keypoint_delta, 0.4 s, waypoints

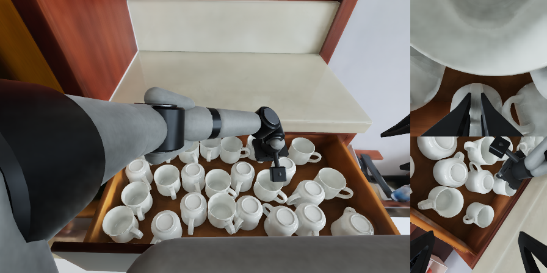R 440 350 298, -59 77 27, -57 -62 54, 88. L 204 558 435, -3 97 26, -100 0 -10, 9. Base. Camera 624, 1 72 70, 100 -1 0

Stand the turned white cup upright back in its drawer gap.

R500500500503503497498497502 L499501501483500499514500502 B500500500
